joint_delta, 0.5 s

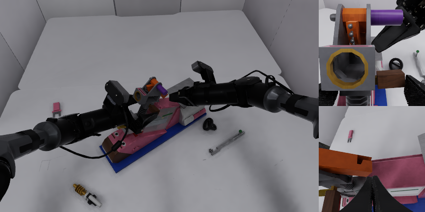R joints 12 113 -75 83 39 -60, 452 -44 185, 41 77 -48, 39 -63 -67, 0. L joints -17 106 -58 66 -43 -42, 417 43 187, 50 -80 -33, -85 -53 0, 74. Camera 7 37 688, 63 -5 -77, -8 -100 0

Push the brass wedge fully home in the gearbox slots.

L500499503498501504512
